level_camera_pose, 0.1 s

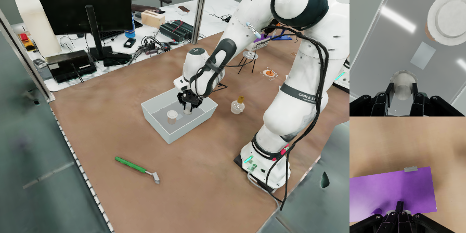R 807 690 1525, -9 99 10, 90 4 44, 0. L 128 755 714, 1 100 0, -94 1 34, 36. Camera 788, 5 76 65, 100 -7 0
R702672631491599510590504544000 L532689428501600500406501534036

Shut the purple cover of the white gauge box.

R701675632492599512590502543000 L532689428501600500406501534000
